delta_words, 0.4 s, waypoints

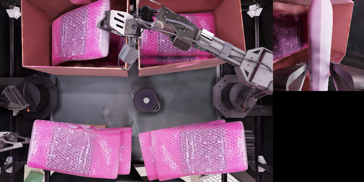R -107 615 224, -80 60 10, -60 -80 -1, 34. L -454 766 -196, 99 1 -14, 1 -100 0, 53. Camera 921, 0 100 2, 100 0 0

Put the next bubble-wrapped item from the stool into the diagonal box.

R right 2 up 1 tipaway 0 open 20 L right 47 near 7 ccw 1 tipright 1 open 1
